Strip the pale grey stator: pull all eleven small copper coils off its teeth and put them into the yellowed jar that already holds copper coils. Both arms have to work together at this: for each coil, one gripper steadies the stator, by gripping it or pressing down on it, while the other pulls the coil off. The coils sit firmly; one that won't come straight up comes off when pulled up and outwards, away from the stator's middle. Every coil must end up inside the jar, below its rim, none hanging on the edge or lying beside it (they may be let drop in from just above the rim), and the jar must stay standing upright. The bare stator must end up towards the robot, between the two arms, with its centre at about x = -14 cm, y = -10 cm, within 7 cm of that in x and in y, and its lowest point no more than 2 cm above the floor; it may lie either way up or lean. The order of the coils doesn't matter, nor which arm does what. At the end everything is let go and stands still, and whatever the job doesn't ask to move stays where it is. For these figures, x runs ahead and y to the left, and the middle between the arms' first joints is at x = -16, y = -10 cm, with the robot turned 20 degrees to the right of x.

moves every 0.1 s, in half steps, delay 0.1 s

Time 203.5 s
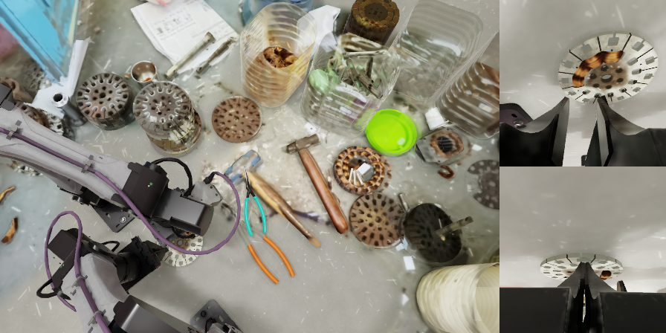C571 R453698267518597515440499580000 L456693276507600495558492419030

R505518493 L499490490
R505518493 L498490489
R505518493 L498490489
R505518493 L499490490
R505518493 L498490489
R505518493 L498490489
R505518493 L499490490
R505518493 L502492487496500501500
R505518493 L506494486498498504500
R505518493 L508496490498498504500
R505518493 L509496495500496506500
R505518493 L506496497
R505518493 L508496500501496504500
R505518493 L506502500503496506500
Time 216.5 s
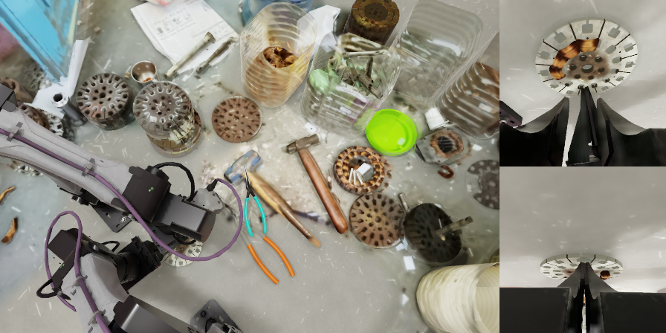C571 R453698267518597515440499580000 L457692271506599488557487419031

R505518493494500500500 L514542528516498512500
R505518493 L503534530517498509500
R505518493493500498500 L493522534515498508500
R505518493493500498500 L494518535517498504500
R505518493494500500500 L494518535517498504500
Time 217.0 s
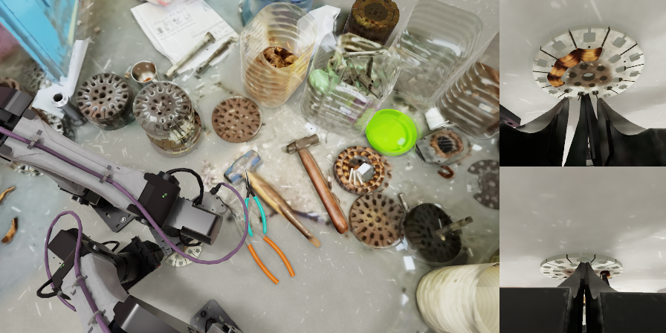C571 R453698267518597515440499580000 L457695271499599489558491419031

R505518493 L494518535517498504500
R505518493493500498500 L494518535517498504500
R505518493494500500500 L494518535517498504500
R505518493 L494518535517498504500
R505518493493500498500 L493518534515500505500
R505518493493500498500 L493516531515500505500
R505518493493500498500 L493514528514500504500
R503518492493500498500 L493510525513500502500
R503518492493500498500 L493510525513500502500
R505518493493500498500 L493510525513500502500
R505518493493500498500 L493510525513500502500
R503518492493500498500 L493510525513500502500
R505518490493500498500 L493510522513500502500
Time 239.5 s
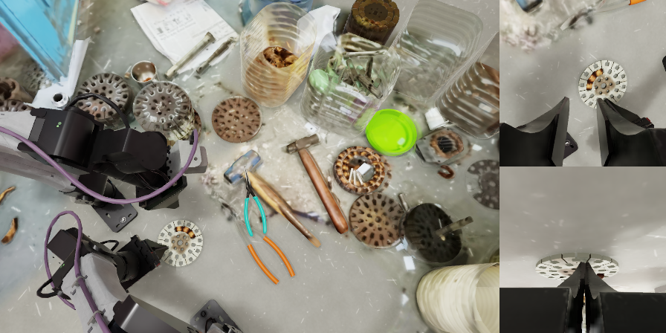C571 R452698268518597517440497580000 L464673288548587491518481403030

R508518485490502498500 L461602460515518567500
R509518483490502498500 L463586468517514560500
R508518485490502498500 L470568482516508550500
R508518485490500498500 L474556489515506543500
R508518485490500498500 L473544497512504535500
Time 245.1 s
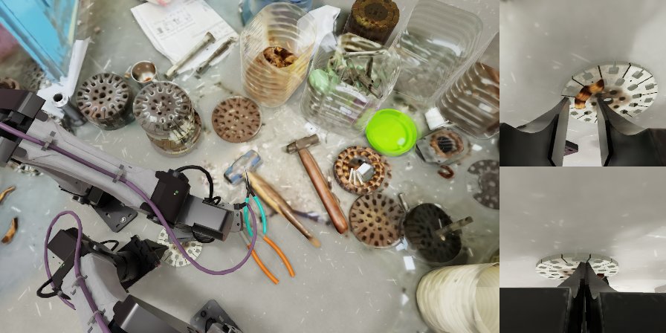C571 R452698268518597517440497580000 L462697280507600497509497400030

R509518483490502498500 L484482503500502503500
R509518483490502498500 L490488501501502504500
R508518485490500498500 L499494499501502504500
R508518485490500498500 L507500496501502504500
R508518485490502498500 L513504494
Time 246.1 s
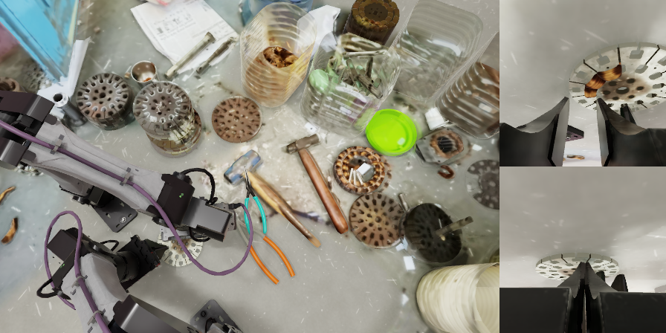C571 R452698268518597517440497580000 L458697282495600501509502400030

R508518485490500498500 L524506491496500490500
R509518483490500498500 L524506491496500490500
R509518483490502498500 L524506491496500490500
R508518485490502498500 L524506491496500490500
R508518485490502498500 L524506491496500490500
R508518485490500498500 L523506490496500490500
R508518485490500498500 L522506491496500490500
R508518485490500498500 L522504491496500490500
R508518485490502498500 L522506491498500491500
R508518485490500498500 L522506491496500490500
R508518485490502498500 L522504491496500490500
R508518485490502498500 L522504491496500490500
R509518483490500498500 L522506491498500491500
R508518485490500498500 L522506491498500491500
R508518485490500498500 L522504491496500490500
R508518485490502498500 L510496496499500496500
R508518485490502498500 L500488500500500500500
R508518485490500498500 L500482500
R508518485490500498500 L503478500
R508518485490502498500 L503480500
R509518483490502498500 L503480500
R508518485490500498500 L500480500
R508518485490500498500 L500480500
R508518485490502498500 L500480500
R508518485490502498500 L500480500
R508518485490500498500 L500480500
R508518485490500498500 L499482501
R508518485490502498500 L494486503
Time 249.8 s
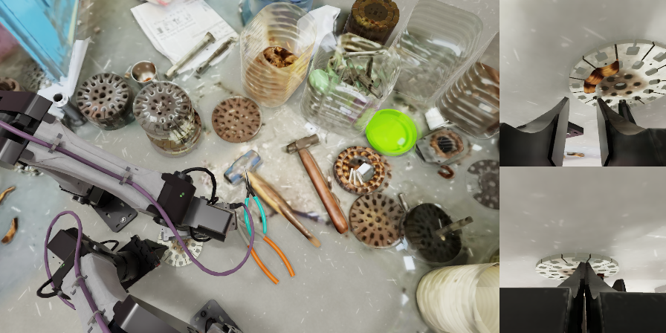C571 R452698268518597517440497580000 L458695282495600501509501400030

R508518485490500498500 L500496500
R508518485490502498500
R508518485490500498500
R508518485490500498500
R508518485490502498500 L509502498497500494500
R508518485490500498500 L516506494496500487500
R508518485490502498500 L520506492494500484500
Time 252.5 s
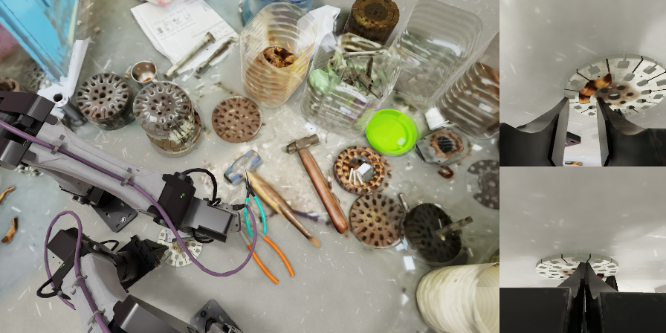C571 R452698268518597517440497580000 L461697281499600500509500400030

R508518485490502498500 L503506497
R508518485490502498500 L501506499
R508518485490500498500 L503506497
R508518485490500498500 L503506497
R508518485490502498500 L501506499
R508518485490502498500 L501506499
R508518485490502498500 L503506497
R508518485490500498500 L501506499500502500470
R508518485490500498500 L501506499500502500470
R508518485490502498500 L503506500500500500485
R508518485490502498500 L501506501501500501490
R509518483490502498500 L501506501501500501490
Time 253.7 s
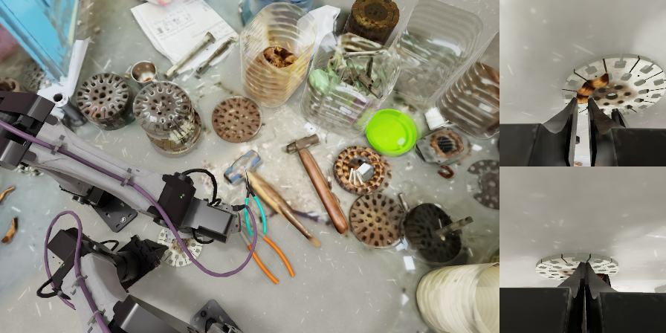C571 R452698268518597517440497580000 L461697280499600499509499400011

R508518485490500498500 L501506501503500500490
R508518485490500498500 L503500503
R508518485490502498500 L501494504
R508518485490502498500 L501484507
R508518485490500498500 L501474510
R508518485490500498500 L498460513498498491490
R508518485490500498500 L495448518495498483490
R508518485490502498500 L496426525493494469490
R506518483489500499500 L496416534491490460490
R506518483489502499500 L498410545490484450490
R508518482487500498500 L503406554490478441490
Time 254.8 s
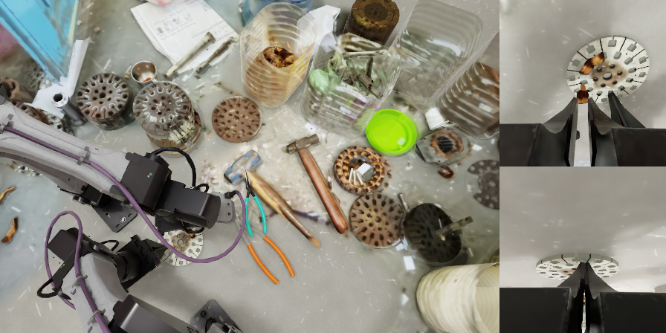C571 R452698268518597517440497580000 L462685283523597492512489401011

R508518482487500498500 L518378573494470427490
R506518483489502499500 L532354589497464416490
R506518483489502499500 L544352620508454428490
R508518482487500498500 L554354643517450441490
R508518482487500498500 L567356660526450457490
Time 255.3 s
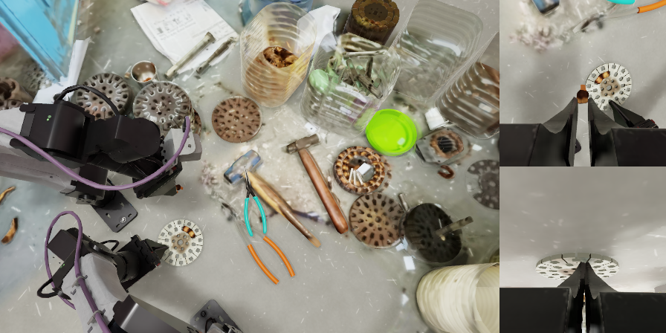C571 R452698268518597517440497580000 L466661302565576504533477408011

R508518482487502498500 L574362671531454469490
R506518483489500499500 L586374681534464480490
R506518483489500499500 L596380692535470485490
R508518482487502498500 L604394698537478488490
R506518483487502498500 L609404698536484489490
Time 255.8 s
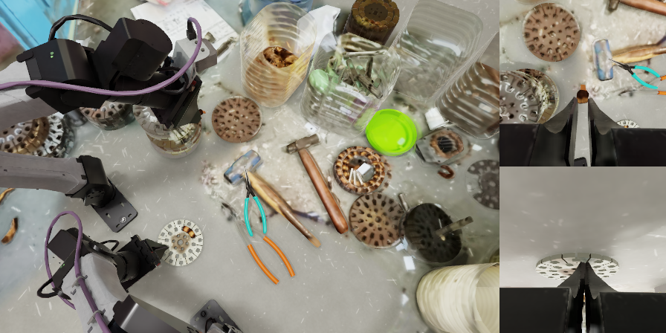C571 R452698268518597517440497580000 L481645335561573531557488419011

R506518483489500499500 L617416694536490489490
R506518483489500499500 L624426696534492490490
R508518482487502498500 L624448682532494490490
R506518483487500498500 L622460673529496490490
R508518482487500498500 L608470648525496488490
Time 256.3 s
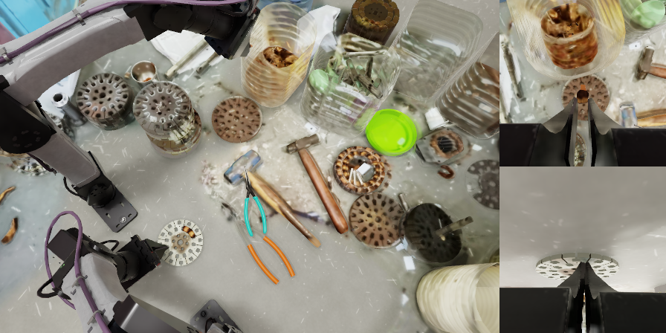C571 R452698268518597517440497580000 L504641368557571541560497420011

R506518483489502499500 L600474634522494485490
R506518483489502499500 L578476607521494484490
R506518483487500498500 L566474591519494485490
R506518483487500498500 L547472573518494487490
R506518483489500499500 L537468564518494487490
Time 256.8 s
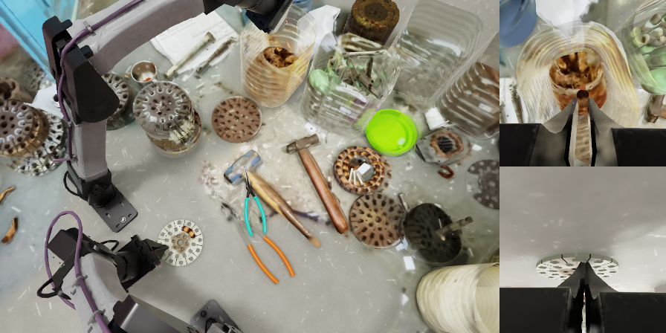C571 R452698268518597517440497580000 L520644383559568544560499420011

R508518482487502498500 L503482533507496496490
R508518482487502498500 L480494510498496504490
R508518482487500498500 L478492509
R508518482487500498500 L482488513
R506518483489500499500 L491480519506496497490
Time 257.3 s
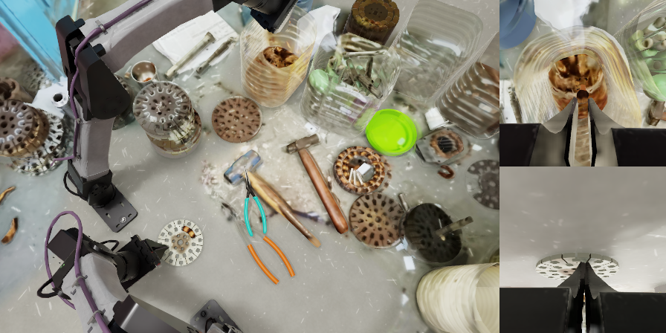C571 R452698268518597517440497580000 L520646383556571542560499420011

R506518483489502499500 L495476524507496496490
R506518483489502499500 L496474525509496495490
R506518483487500498500 L496474525507496493490
R508518482487500498500 L497472524507496493490
R506518483489500499500 L497472524507496493490
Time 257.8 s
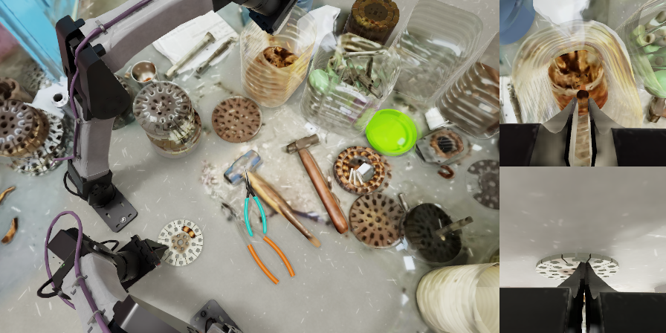C571 R452698268518597517440497580000 L519647382556572541560499420011

R506518483487500498500 L496472525507496493490
R508518482487502498500 L497472527509496492490
R506518483489500499500 L497472527509496492490
R506518483489500499500 L497472527510496493490
R508518482487502498500 L497472527510496493490
R508518482487502498500 L497472527509496492520
R506518483489500499500 L497472527509496492520
R506518483489500499500 L499472525509496492517
R506518483487502498500 L497472527509496492500
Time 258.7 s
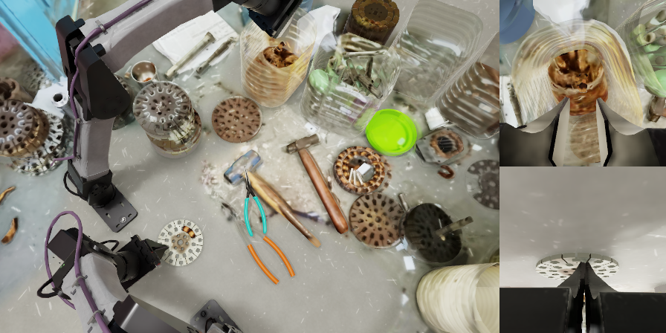C571 R452698268518597517440497580000 L519647382555572541560499420030

R506518483487500498500 L497472527509496492500
R506518483489500499500 L497472527509496492500
R508518482489502499500 L497472527510496493500
R508518482487500498500 L491456532515494489500
R508518482487500498500 L486438535519492485500
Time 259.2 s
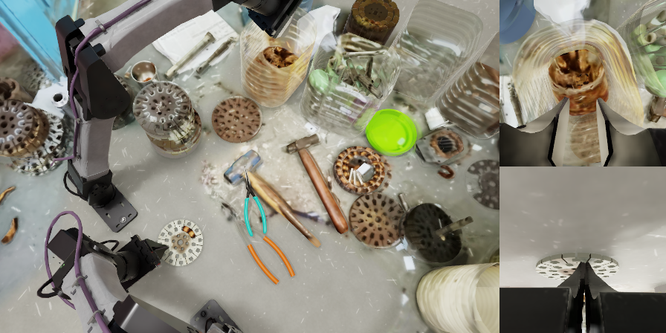C571 R452698268518597517440497580000 L519647383555572541561499421030

R508518482487500498500 L474438516518494487500
R506518483489502499500 L463436495515496489500
R506518483489500499500 L445432466513498491500
R508518482487500498500 L435430449512500492500
R506518483487500498500 L416440419509504495500
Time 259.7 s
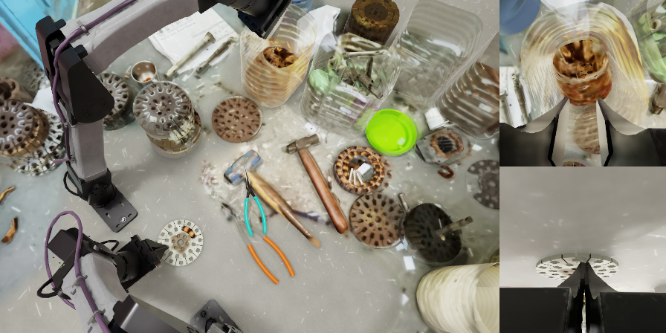C571 R452698268518597517440497580000 L510644378554573542561499421030

R506518483489500499500 L408446405507506496500
R508518482487500498500 L396466373506512500500
R508518482487502498500 L393480349504518502500
R506518483489500499500 L392502331504528502500
R506518483489500499500 L397514327504532502500
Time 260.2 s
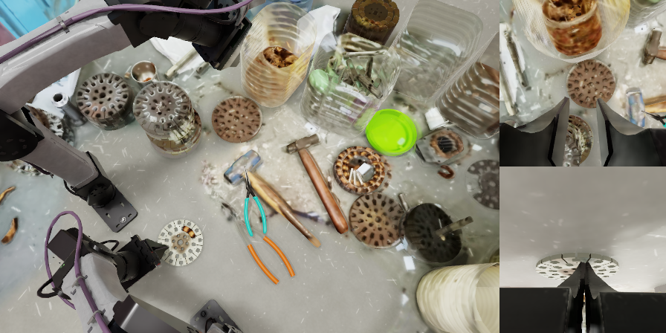C571 R452698268518597517440497580000 L489641351557574537554500416030

R508518482487502498500 L411530330506542500500
R508518482487502498500 L423542332506548500500
R506518483489500499500 L434562338504556504500
R506518483489500499500 L441576343502562509500
R508518482487502498500 L449598355502566523500
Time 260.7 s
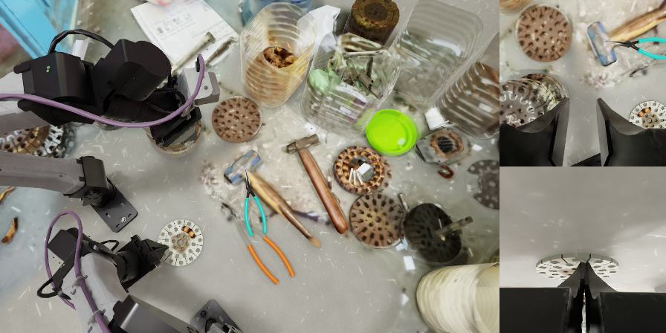C571 R452698268518597517440497580000 L473652314565575514520501402030

R508518482487500498500 L454616360501570537500
R506518483489500499500 L460622382506564548500
R506518483487502498500 L464620398510558556500
R506518483487500498500 L478602422514546554500
R508518482487500498500 L490584439516536550500
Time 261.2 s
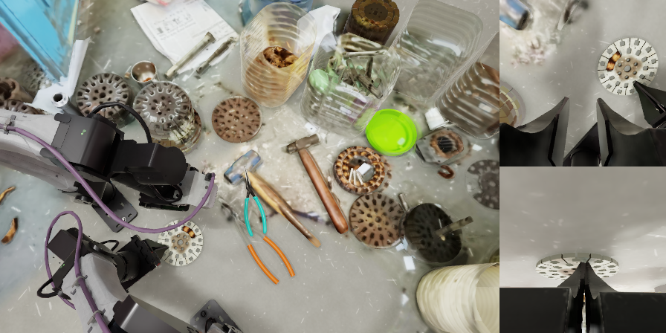C571 R452698268518597517440497580000 L465676288536593490473500404030

R506518483489500499500 L495570459516526542500
R506518483489502499500 L500558467515520535500
R508518482487502498500 L507544478513514526500
R508518482487500498500 L509536483512510522500
R506518483489500499500 L512524489508508512500
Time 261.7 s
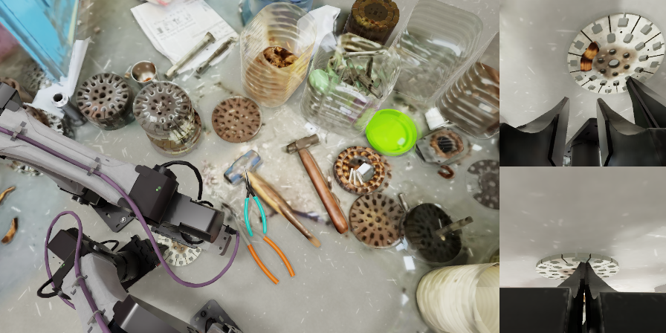C571 R452698268518597517440497580000 L461691282505600497461499408030

R506518483489502499500 L513514491505506506500
R508518482487502498500 L523504490500504494500
R508518482487500498500 L535498485496502487500
R508518482487500498500 L533496486495502486500
R506518483487502498500 L526494490498502489500
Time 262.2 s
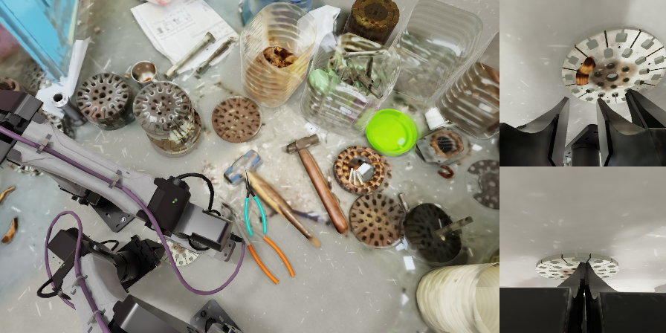C571 R452698268518597517440497580000 L463694281503600497460499408030

R506518483487500498500 L517494492499502493500
R508518482487500498500 L513494494
R508518482489500499500 L512494495
R506518483489500499500 L512494495
R508518482487502498500 L512494495
R506518483487502498500 L512494495
R506518483489500499500 L512494495
R506518483489500499500 L510494496
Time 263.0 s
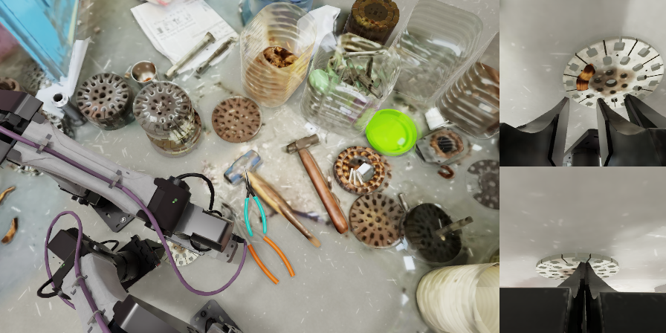C571 R452698268518597517440497580000 L464694280505600497460499408030

R506518483489500499500 L509496498
R508518482487502498500 L504498499
R506518483487502498500
R506518483489500499500
R508518482489500499500
R506518483487500498500
R506518483487502498500
R506518483489500499500
R506518483489500499500
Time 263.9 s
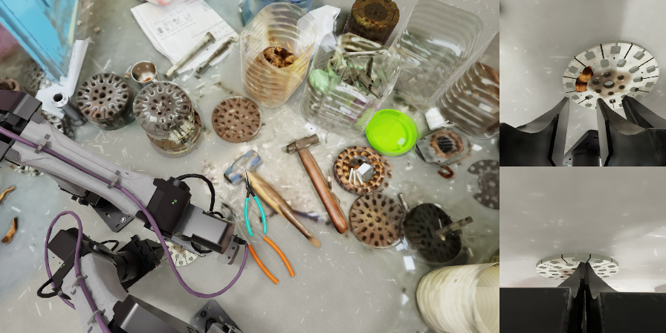C571 R452698268518597517440497580000 L465693280507600496459499409030

R508518482487500498500
R508518482487500498500 L504504502501498501500
R506518483489502499500 L508508500501498504500
R508518482487500498500 L510510502501498504500
R506518483489500499500 L507512505500496506500
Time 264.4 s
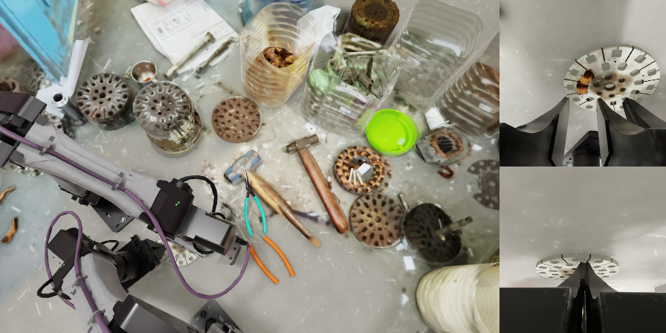C571 R452698268518597517440497580000 L466694279505600497459500409030

R508518482487500498500 L503514506501496507500
R508518482487502498500 L501516504502498509500
R506518483487500498500 L501520504502498509500
R506518483489500499500 L500520503504498510500
R506518483489502499500 L496512504501498507500
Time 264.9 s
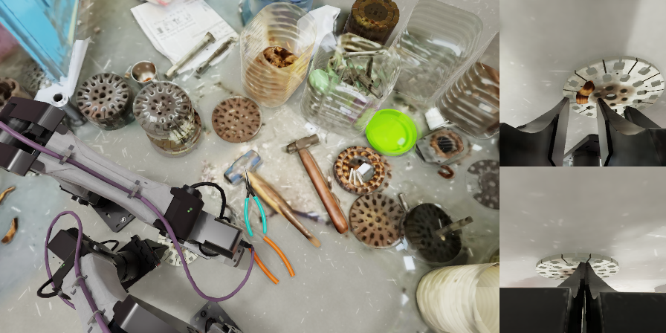C571 R452698268518597517440497580000 L466697279499600500459499409030

R506518483487502498500 L491506505
R506518483487500498500 L490506507
R506518483487500498500 L491506505
R506518483489500499500 L491506505
R506518483489502499500 L493506507
R508518482487502498500 L493506507
R508518482487500498500 L491506505
R506518483489500499500 L491506505
R506518483489500499500 L491506505
R508518482487502498500 L493506507
R508518482487502498500 L493506507
R506518483487500498500 L491506505
R506518483489500499500 L491506505
R508518482489500499500 L491506505
R508518482487502498500 L493506507500498503470
R506518483487502498500 L493506507500498503470
